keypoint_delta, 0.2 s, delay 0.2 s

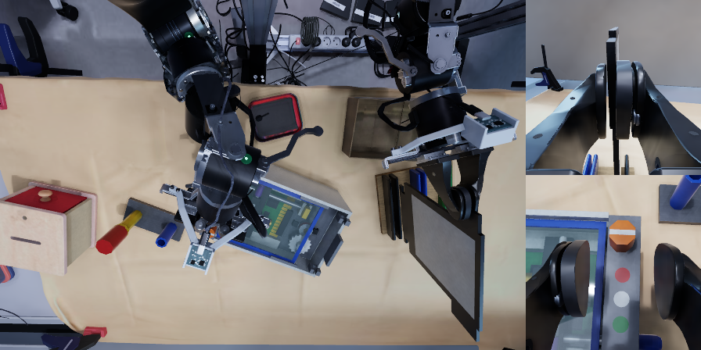R -95 390 -228, -30 59 -75, -93 -1 36, 40. L 259 313 -155, 22 -42 -88, -97 -1 -24, 5. Camera 553, -2 95 -32, 100 2 0

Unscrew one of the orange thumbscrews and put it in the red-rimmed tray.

R497515487496500502504501499 L497506501501501501493501499
